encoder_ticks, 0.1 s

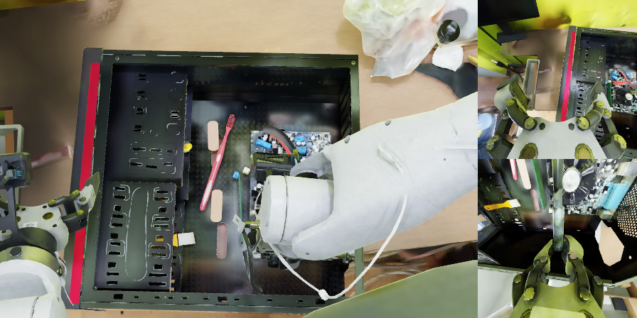R joints 21 -75 -44 -109 116 40 -18, 288 -36 149, -1 11 -99, -33 -94 -10, 15. L joints 90 -85 -93 -127 78 -8 -64, 452 237 273, 80 -14 -58, -17 -99 0, 121. Camera 196 47 1079, 25 -8 -96, -29 -96 0
2288,1193,1553,808,3366,2505,1848,15,3072,1082,990,598,2932,1962,1325,121

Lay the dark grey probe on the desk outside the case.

2382,1315,1525,705,3331,2519,1881,0,3072,1082,990,598,2932,1962,1325,121
